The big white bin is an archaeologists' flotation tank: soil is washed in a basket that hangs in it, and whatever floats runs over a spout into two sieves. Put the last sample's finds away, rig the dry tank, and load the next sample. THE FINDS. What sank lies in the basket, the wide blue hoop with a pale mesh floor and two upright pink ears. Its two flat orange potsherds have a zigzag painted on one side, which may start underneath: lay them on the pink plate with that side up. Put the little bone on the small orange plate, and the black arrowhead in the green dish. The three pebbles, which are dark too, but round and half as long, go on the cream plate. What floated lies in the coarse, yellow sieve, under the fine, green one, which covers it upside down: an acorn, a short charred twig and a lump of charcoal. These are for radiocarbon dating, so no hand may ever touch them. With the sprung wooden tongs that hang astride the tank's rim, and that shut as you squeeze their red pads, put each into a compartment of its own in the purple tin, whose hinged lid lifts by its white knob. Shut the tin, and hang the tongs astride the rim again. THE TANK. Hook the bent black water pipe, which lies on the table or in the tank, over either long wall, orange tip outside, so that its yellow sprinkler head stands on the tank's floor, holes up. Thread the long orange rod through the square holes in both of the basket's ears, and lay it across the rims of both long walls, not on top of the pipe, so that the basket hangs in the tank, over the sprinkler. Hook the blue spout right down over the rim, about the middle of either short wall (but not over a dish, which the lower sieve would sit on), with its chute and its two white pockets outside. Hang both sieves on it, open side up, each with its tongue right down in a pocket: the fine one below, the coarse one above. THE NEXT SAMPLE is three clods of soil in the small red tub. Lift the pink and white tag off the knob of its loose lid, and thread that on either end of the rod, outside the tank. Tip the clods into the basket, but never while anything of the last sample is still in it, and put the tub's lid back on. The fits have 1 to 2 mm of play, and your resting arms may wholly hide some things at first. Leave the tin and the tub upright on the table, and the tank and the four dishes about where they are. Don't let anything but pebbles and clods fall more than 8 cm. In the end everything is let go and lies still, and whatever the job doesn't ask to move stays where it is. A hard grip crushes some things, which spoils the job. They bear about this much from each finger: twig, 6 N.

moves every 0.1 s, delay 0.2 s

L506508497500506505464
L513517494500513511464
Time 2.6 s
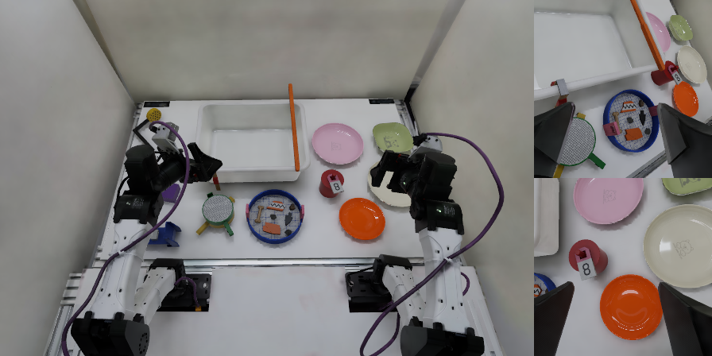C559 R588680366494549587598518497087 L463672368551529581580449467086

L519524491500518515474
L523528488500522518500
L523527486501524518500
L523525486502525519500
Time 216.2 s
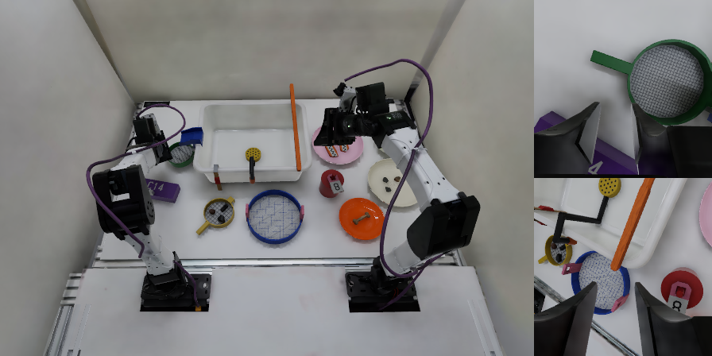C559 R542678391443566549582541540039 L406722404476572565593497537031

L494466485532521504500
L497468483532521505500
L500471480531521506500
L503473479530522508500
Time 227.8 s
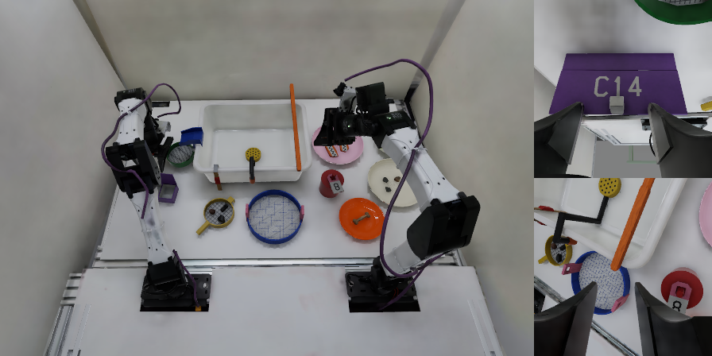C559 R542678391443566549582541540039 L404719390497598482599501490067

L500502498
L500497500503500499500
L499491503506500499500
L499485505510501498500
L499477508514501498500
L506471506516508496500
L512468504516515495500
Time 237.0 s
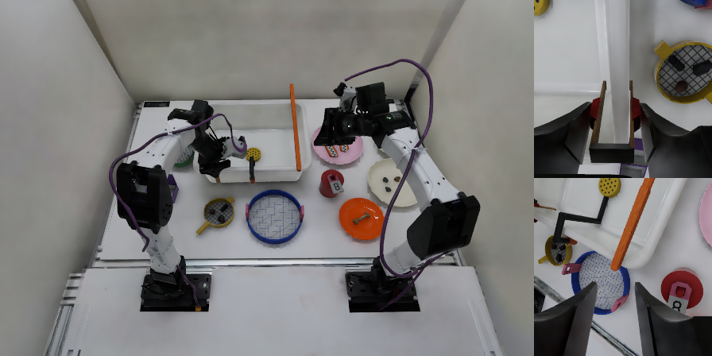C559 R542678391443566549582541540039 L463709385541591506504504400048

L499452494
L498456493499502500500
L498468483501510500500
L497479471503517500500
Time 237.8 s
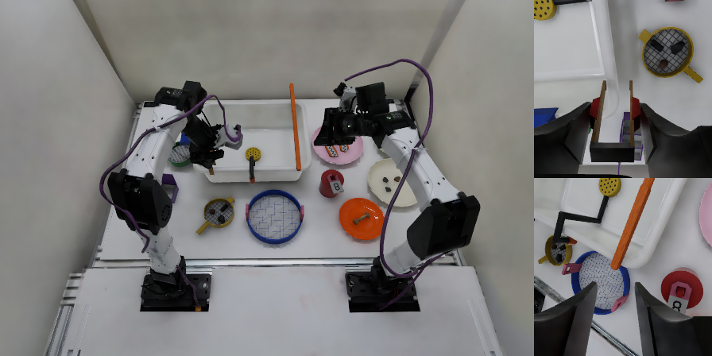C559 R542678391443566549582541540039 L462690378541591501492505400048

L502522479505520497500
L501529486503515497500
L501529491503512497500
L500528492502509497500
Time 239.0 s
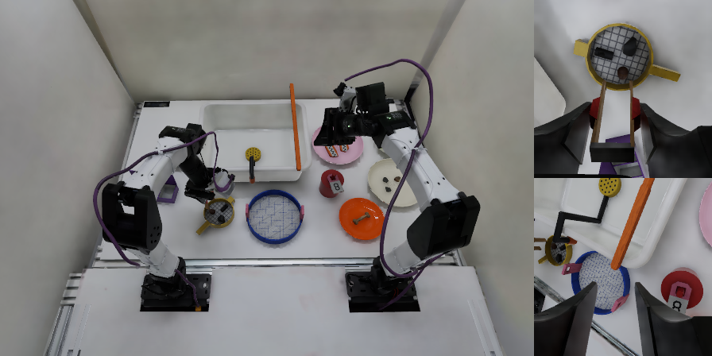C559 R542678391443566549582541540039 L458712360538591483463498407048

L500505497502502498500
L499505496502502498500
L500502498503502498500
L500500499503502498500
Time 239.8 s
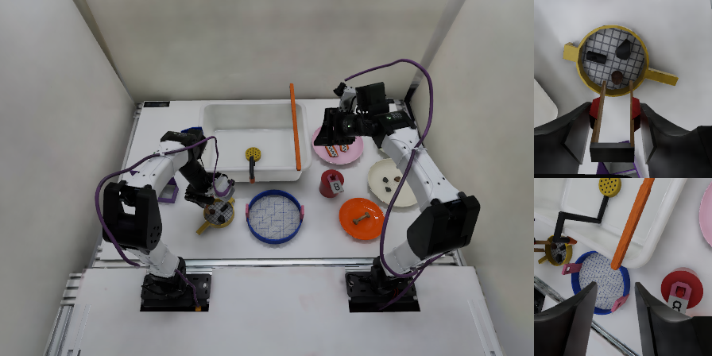C559 R542678391443566549582541540039 L458716359538591481462497407048

L501496500503501498500
L501497500
hold
hold
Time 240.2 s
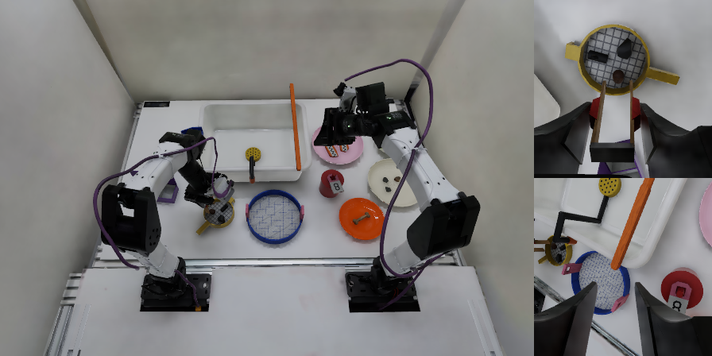C559 R542678391443566549582541540039 L458715359538591483461500408048

hold
hold
hold
hold
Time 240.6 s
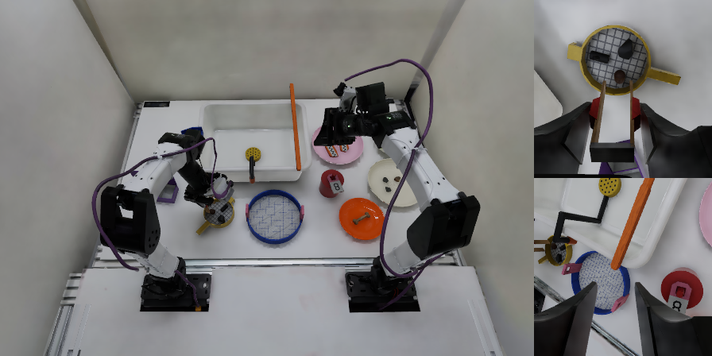C559 R542678391443566549582541540039 L458715359539591484461501408048

hold
L499504500
L497508500
L497513500498500500500
L498516500
L500516501
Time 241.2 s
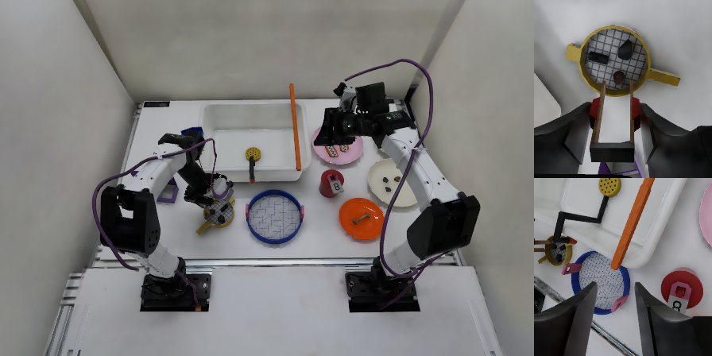C559 R542678391443566549582541540039 L458716358540590484461500408048

L501514501
L501512502
L501512503
L501513502
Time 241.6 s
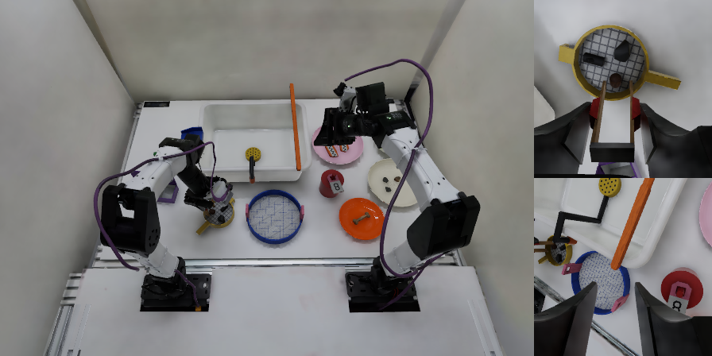C559 R542678391443566549582541540039 L457719358540590484461500408048

L500514501
L500514502
L500511502
L500508502
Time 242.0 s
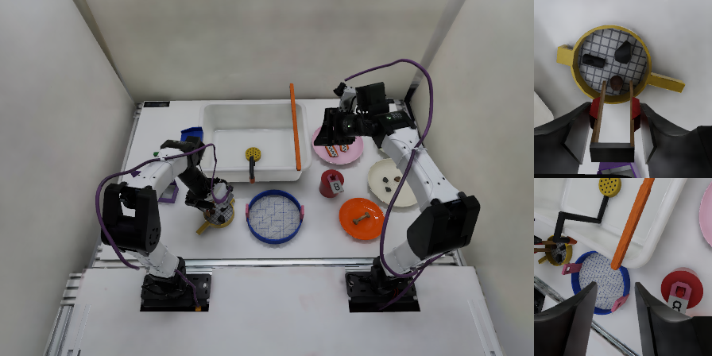C559 R542678391443566549582541540039 L457722358540590484461500408048

L500506501
L500505500
L500504500
L500503499
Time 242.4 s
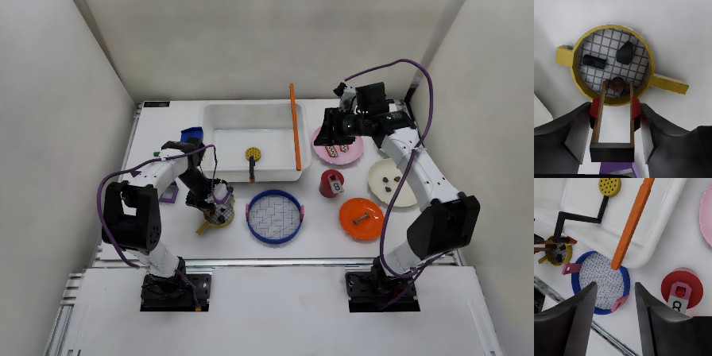C559 R542678391443566549582541540039 L457724359540590484461501408048

hold
hold
hold
L500500500500499500494
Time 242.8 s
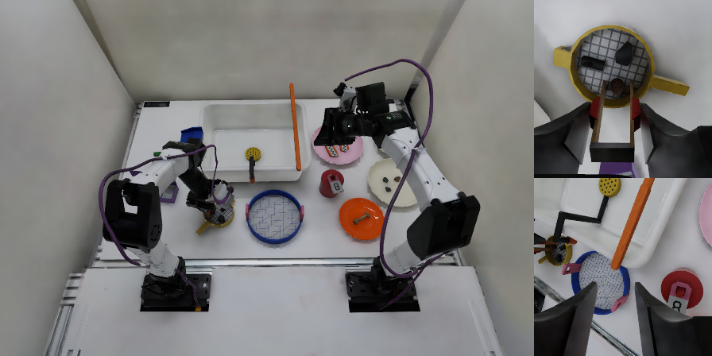C559 R542678391443566549582541540039 L457725358540590483461500408048

L500500500500499500494
L500499500500500500488
L500499500500500500490
L500499499500500500492
L500499499500500500494
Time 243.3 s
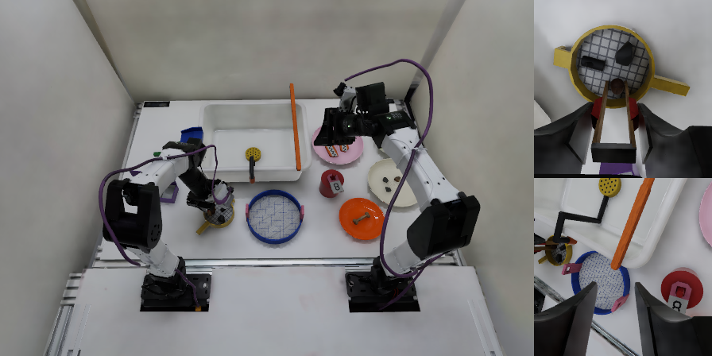C559 R542678391443566549582541540039 L457725359540590483461500408042

L500499499500500500494
L500499499500500500494
L500491500499500500504
L501482500
L501475500
L501469503500500501500
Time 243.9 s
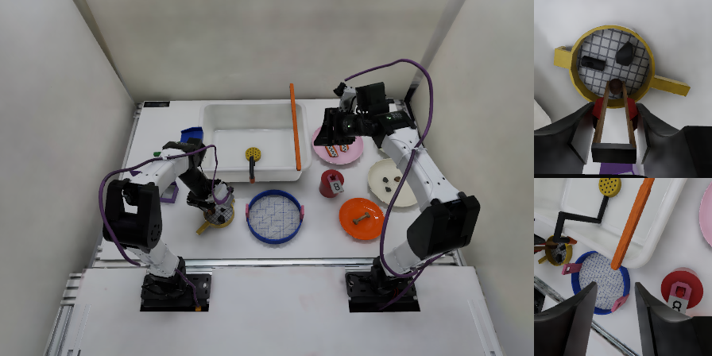C559 R542678391443566549582541540039 L457724358540590482461499408040

L498471504500497501500
L494474503500495501500
L485478504500488501500
L478479506501482501500
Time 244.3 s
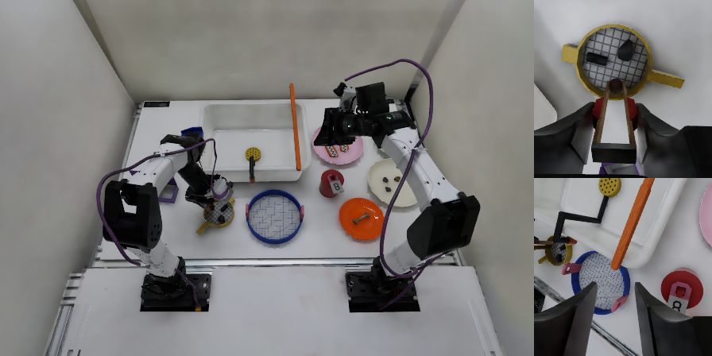C559 R542678391443566549582541540039 L457719359540590482461498408040

L473479510503477502500
L472478512504475502500
L473479513504474502500
L472479515504474502500
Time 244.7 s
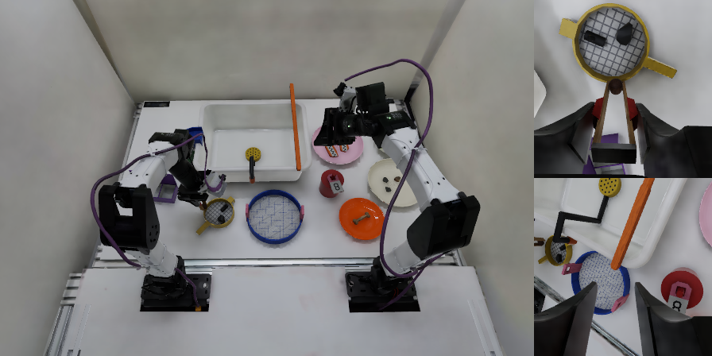C559 R542678391443566549582541540039 L451716360541590487477497403040

L471480516504473502500
L471480518504473502500
L470480518505473502500
L470481519506473502500
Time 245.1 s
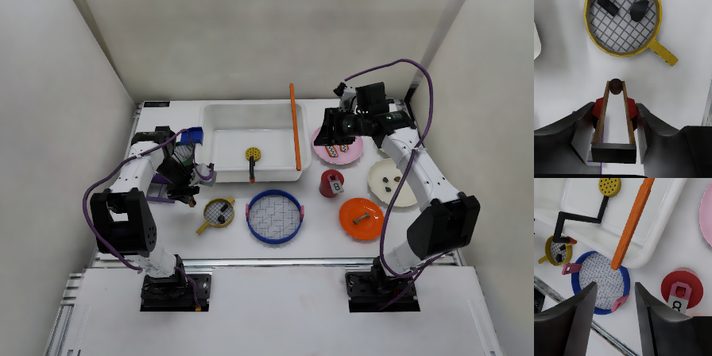C559 R542678391443566549582541540039 L442713362542590497502496400040

L469481520506473502500
L468482521507473502500
L468483522507473503500
L467485522507473503500
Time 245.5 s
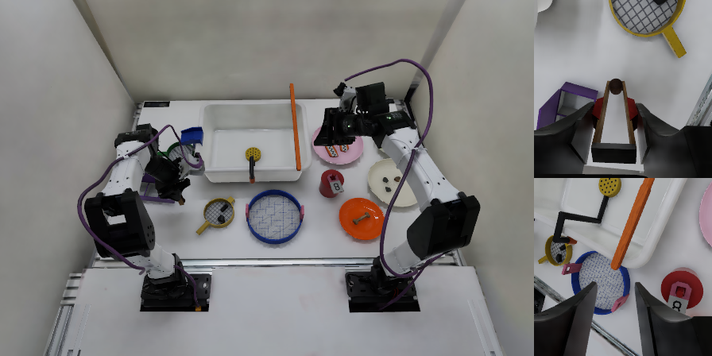C559 R542678391443566549582541540039 L434710363542591507528495404040

L467487522507473503500
L465488523507473503500
L464490523507472503500
L463492524507472503500
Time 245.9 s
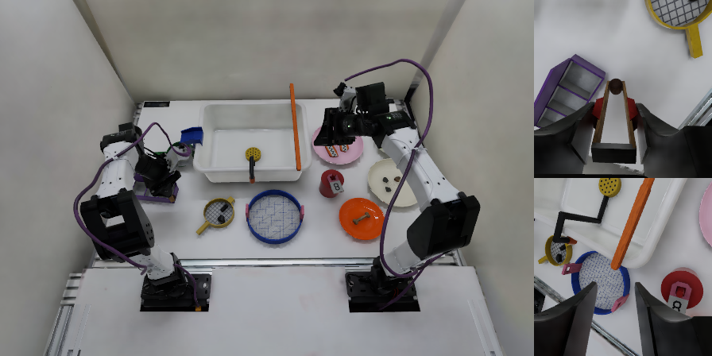C559 R542678391443566549582541540039 L425709366538591518552495414040

L462495524507472503500
L462497524507472502500
L461500524506472502500
L461502523506472502500
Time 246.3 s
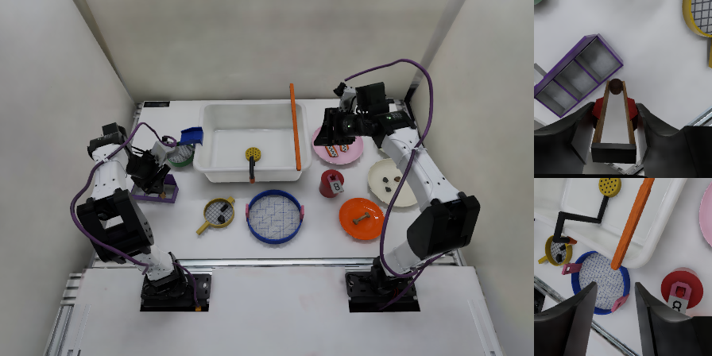C559 R542678391443566549582541540039 L416709369532590530572497431040

L461504522506472501500
L461504521506472501500
L470503517504479502500
L472504516504481502500
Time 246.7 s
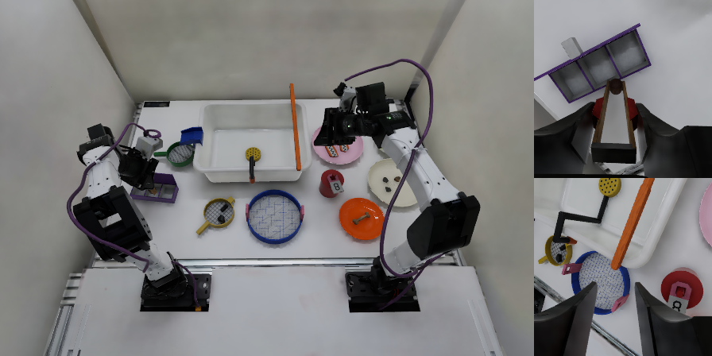C559 R542678391443566549582541540039 L407710372525588541587498451040

L474504515504482502500
L473504515504482501500
L476503512504485502500
L478503512503487502500
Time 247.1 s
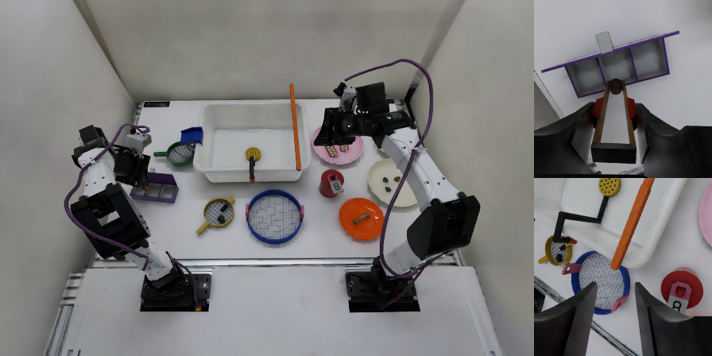C559 R542678391443566549582541540039 L401711375519587546594497467040

L480501511504489503500
L480501511504489503500
L479501511504489503500
L480502511503489503500
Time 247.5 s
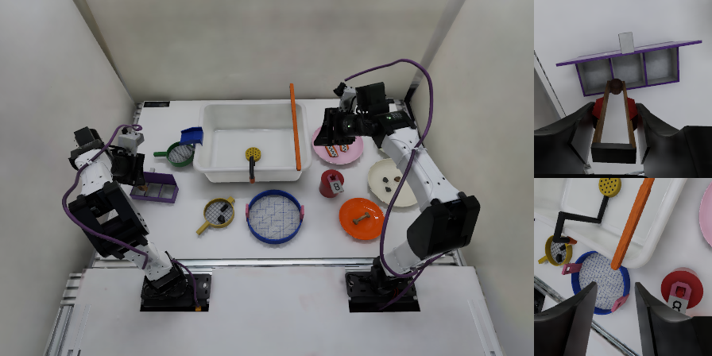C559 R542678391443566549582541540039 L397712376515586549597496477040

L480502511503489503500
L482502510503490503500
L484500509503492503500
L487500508502494504500
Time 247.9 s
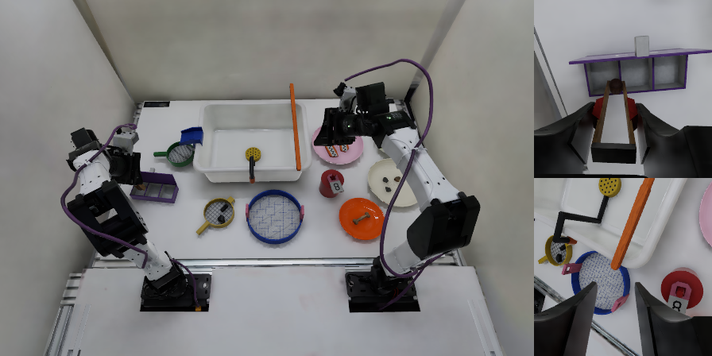C559 R542678391443566549582541540039 L395713377512585551599495484040

L488500507502496504500
L489500507502497504500
L489500507502497504500
L490500506502497504500
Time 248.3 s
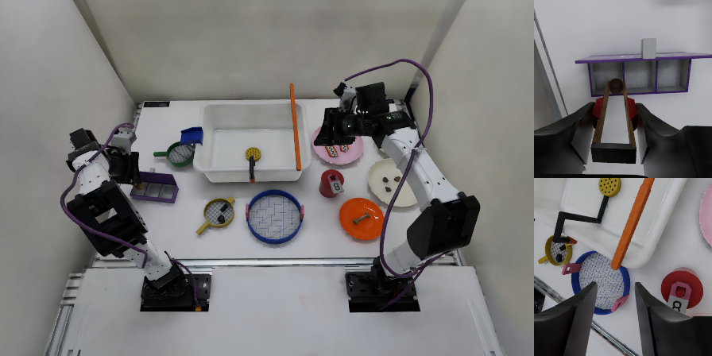C559 R542678391443566549582541540039 L394713377511585552599495488040

L493499504501498503500
L496499502
L498499501
hold
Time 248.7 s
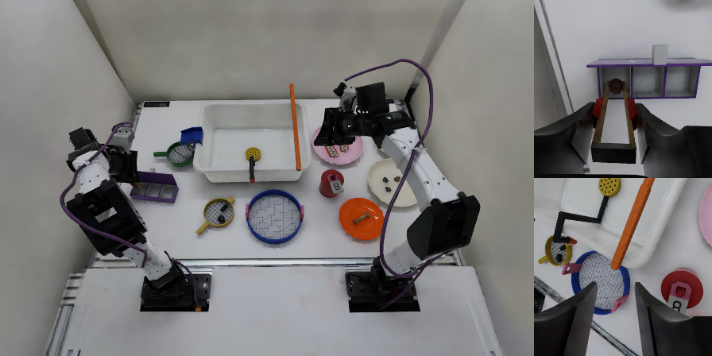C559 R542678391443566549582541540039 L391713379507585553599498490040

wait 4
L501504500
L501509500
L501514500
L502519500
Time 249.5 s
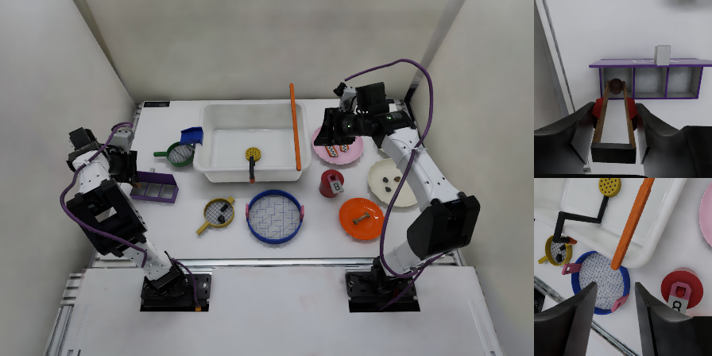C559 R542678391443566549582541540039 L391714379506585553600499490040

L502519500
L501516501
L500513501
L500509502
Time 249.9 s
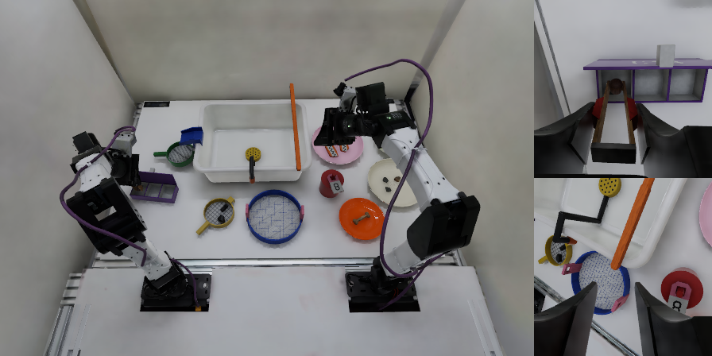C559 R542678391443566549582541540039 L391718379507585552599498490040

L500509501
L501510501
L501512500
L502512499
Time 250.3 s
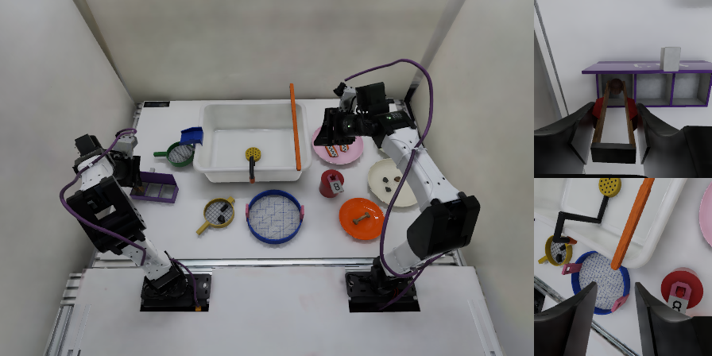C559 R542678391443566549582541540039 L391721379506585553600499490040

L501508499
L501505500
L501503500
L501503500
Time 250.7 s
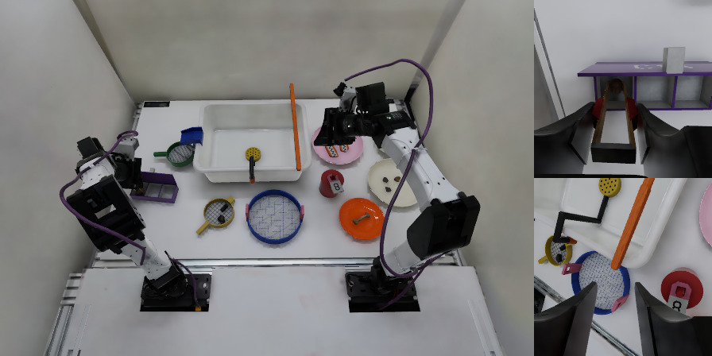C559 R542678391443566549582541540039 L391723379506585553600499490040

L502503499
L502503499
L502502499
hold
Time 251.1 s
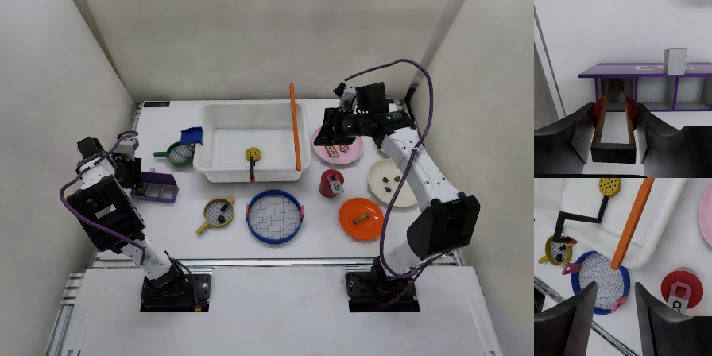C559 R542678391443566549582541540039 L391724379506585553600499490040

hold
hold
L500500500500500500514
L500500500500500500506
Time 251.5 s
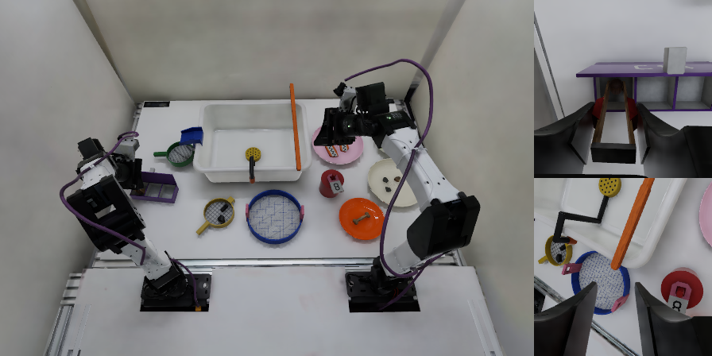C559 R542678391443566549582541540039 L391724379506585553600499490040

hold
L501500499500500500495
hold
hold
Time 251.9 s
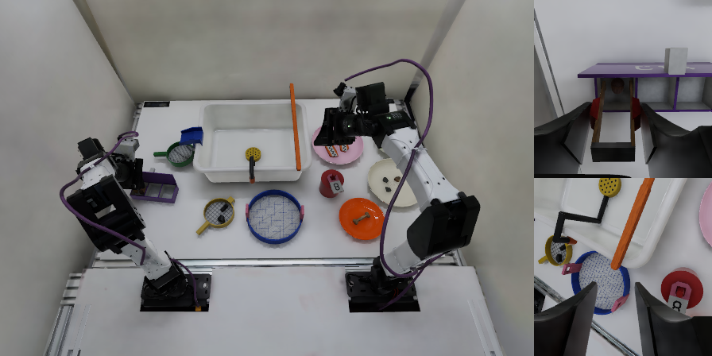C559 R542678391443566549582541540039 L391724379506584553600499490048

hold
hold
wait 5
L501493499
L501485500501500499500
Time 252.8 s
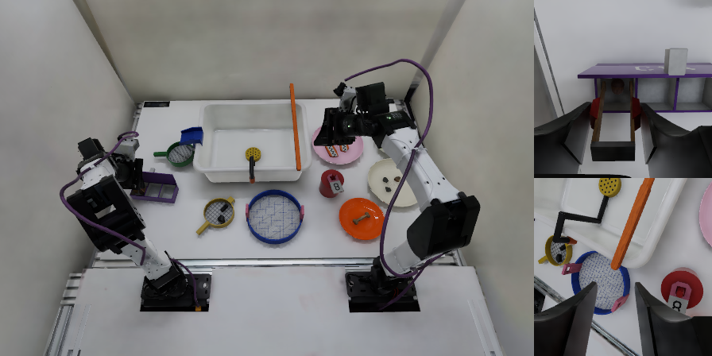C559 R542678391443566549582541540039 L391724379506584554600499490048

L501478500
L501471501
L501463503
L500458505503500501500
L502461503503500501500
L505467501503501501500
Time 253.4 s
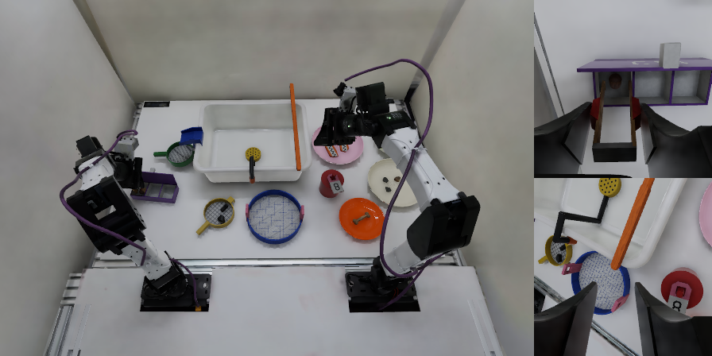C559 R542678391443566549582541540039 L392721378507585552599498490048

L518475494502503501500
L530479488501506500500
L529482490501506501500
L535488485500506500500
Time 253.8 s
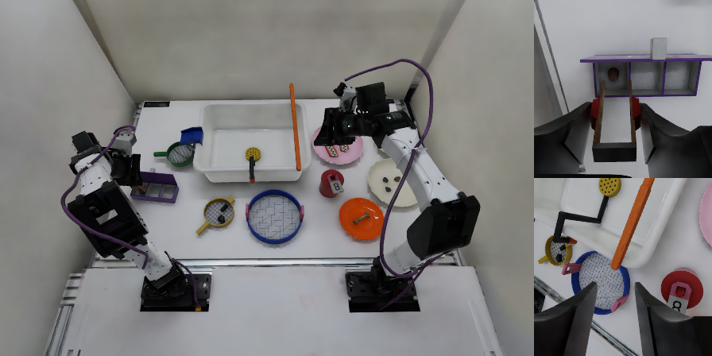C559 R542678391443566549582541540039 L394715377507585552599498490048

L536494483499506499500
L540497480498507499500
L543494483498508500500
L544492486498508501500
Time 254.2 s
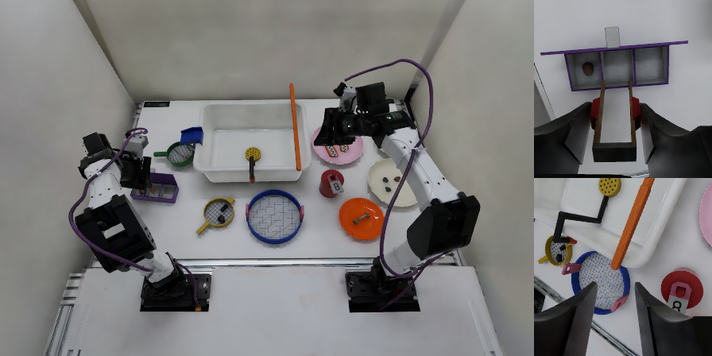C559 R542678391443566549582541540039 L404713372511585552598498483048

L545493487498508501500
L532495489497505500500
L532495492497505500500
L534495497497506500500
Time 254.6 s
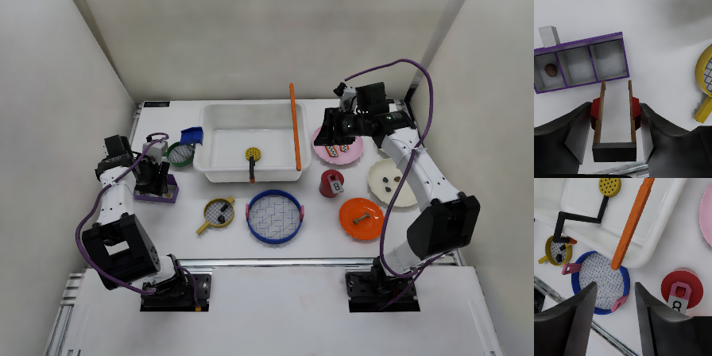C559 R542678391443566549582541540039 L419711368516585550596498472048

L541495498497508501500
L545495498497509501500
L543495498498507501500
L541495499498507501500
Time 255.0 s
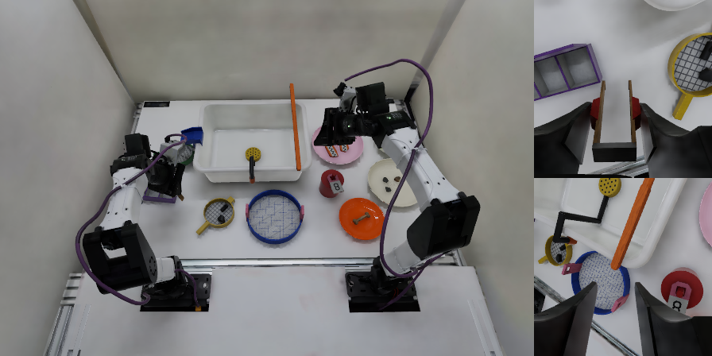C559 R542678391443566549582541540039 L430711368520587545593497463048

L541497498498507501500
L541499498498507502500
L542501498499507502500
L531501501499504502500
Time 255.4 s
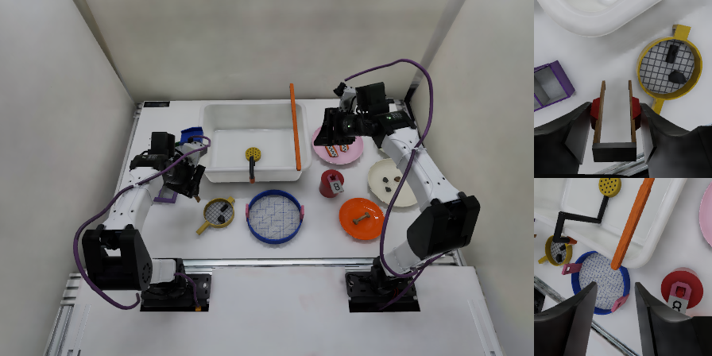C559 R542678391443566549582541540039 L444711367525588541588497453048

L526503502500502501500
L522504504500501501500
L523504504501502501500
L522503504501503501500
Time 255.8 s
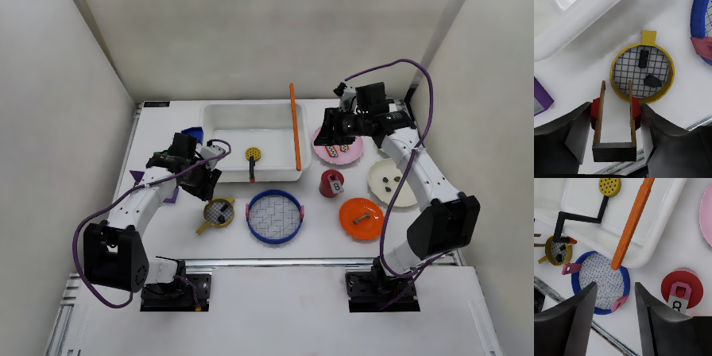C559 R542678391443566549582541540039 L455712365527589536584497446048

L518503504
L515502505502501501500
L513501505502501501500
L510501506
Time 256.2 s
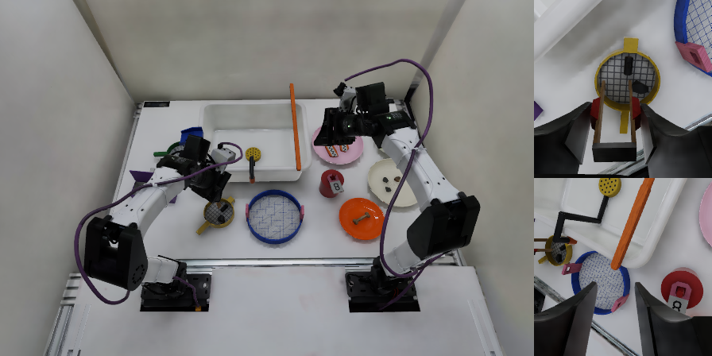C559 R542678391443566549582541540039 L461714364528590535582497443048

L509501506502501501500
L510501505
L511501505502502501500
L510500505
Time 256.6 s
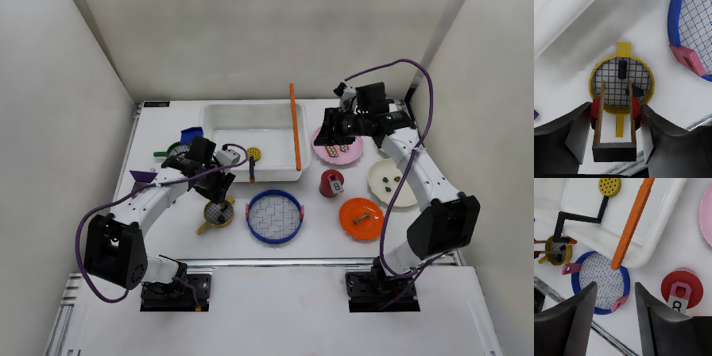C559 R542678391443566549582541540039 L464715364528590534581497442048

L507499506
L504499507
L503498507
L503498507
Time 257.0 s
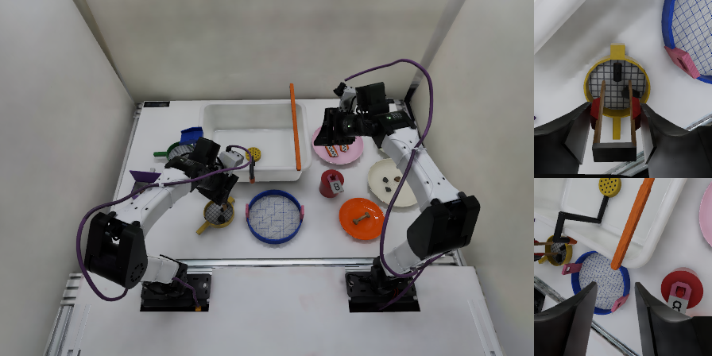C559 R542678391443566549582541540039 L466715363528590534580498440048

L503498506
L503497505
L502496504
L502495504
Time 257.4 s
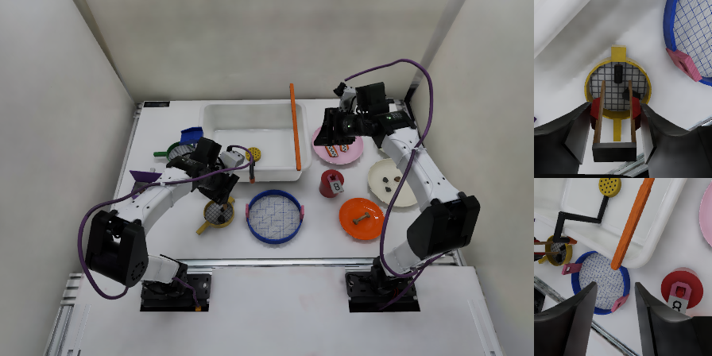C559 R542678391443566549582541540039 L466716364527590534580498441048

L501496503
L501496503
L501496502
L501496502
L501498501
